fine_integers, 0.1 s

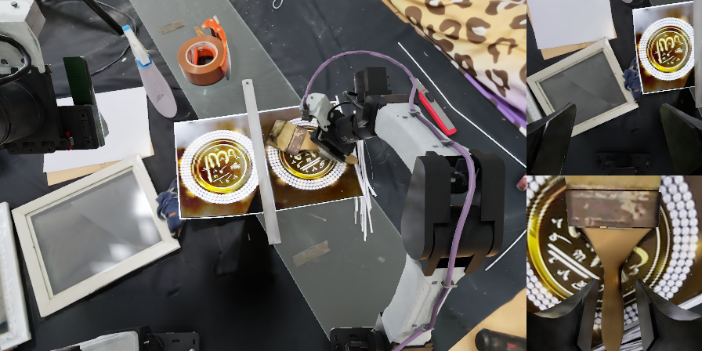R 436 -160 24, 22 53 -82, 92 -39 0, 39. L 309 257 366, 65 2 -76, 2 -100 -1, 87. Camera 77 2 762, 37 -1 -93, -3 -100 0
43578,-15989,2402,-22658,-15025,-7080,3934,30924,25747,36551,-29318,-225,-10776,8700

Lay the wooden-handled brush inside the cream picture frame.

43683,-15310,2397,-22643,-14894,-7064,3939,30952,25752,36537,-29322,-226,-10767,8700
